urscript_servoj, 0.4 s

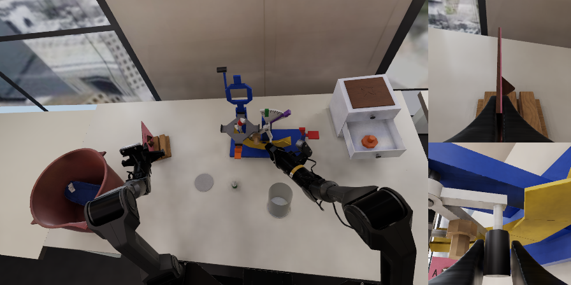R joints 32 120 -54 -10 -47 77, 439 -9 98, 76 59 -26, 0 -40 -92, 19. L joints 26 106 -40 11 -43 -7, 428 482 122, 89 31 -33, 33 -94 -1, 4. Camera -6 1 892, 50 22 -84, 12 -98 -18
servoj([0.5670, 2.0879, -0.9358, -0.1738, -0.8274, 1.3429]) # right
rq_move(206) # right
servoj([0.4580, 1.8546, -0.7048, 0.1952, -0.7423, -0.1200]) # left
rq_move(245) # left

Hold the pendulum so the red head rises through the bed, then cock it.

rq_move(255) # right
servoj([0.4594, 1.8568, -0.6992, 0.1994, -0.7339, -0.1257]) # left
rq_move(178) # left
